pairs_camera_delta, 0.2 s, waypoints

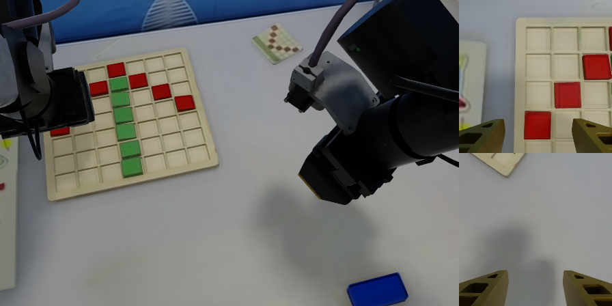R 104 6 541, -38 22 90, 64 -63 43, 40. L -222 -54 634, -13 4 99, 97 -22 14, 48. Camera 546, 0 -55 -84

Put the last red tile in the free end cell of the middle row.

R: position x=+0 y=+0 z=+0 rotation rx=-0.1 ry=+0.0 rz=+0.0 grip=+1 | L: position x=+14 y=+6 z=-50 rotation rx=+1.9 ry=-0.8 rz=-0.1 grip=+12
